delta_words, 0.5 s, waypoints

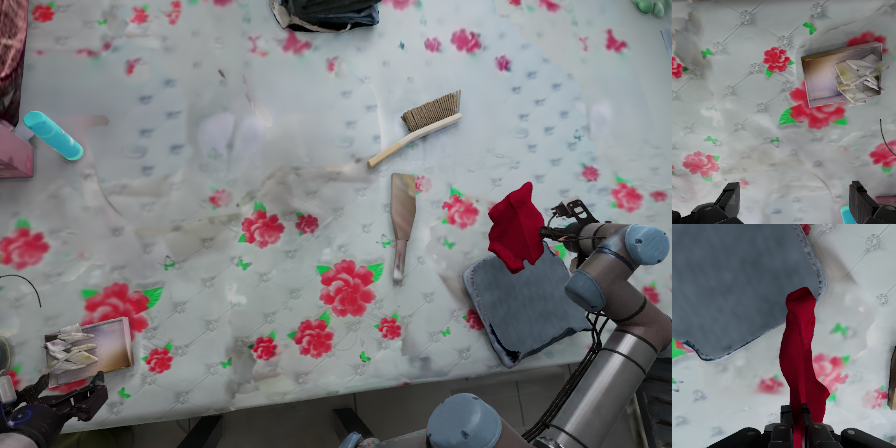R 698 916 233, 5 95 30, -99 0 16, 9. L -374 816 -98, -2 88 48, -100 -1 -3, 88. Camera 1242, 13 96 25, 99 -14 0

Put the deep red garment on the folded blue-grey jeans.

R left 27 down 14 near 122 tipaway 0 close 9
